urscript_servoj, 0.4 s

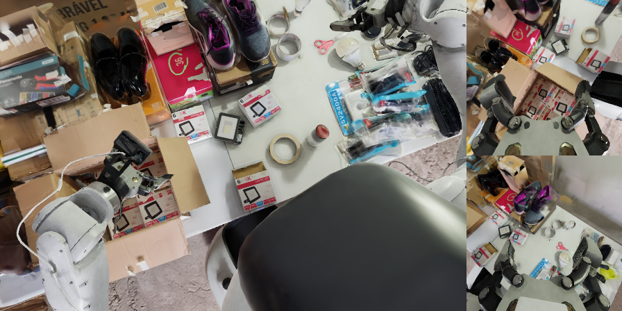R joints -90 -32 123 -107 -16 -22 66, 457 -440 371, 76 32 -56, 39 -92 1, 120. L joints 62 -51 -76 -116 29 -41 -70, 418 129 307, 32 -67 -66, -94 -31 -14, 120. Camera 207 33 1069, 14 -9 -99, -55 -83 0
servoj([-1.5737, -0.5545, 2.1549, -1.8712, -0.2858, -0.3830, 1.1435]) # right
rq_move(0) # right
servoj([1.0904, -0.8892, -1.3180, -2.0173, 0.5006, -0.7107, -1.2194]) # left
rq_move(0) # left

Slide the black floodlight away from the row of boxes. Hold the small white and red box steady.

servoj([-1.5654, -0.5383, 2.0160, -1.9592, -0.3299, -0.3036, 1.1241]) # right
servoj([0.8714, -0.8938, -1.0311, -1.9608, 0.4660, -0.8127, -1.2522]) # left
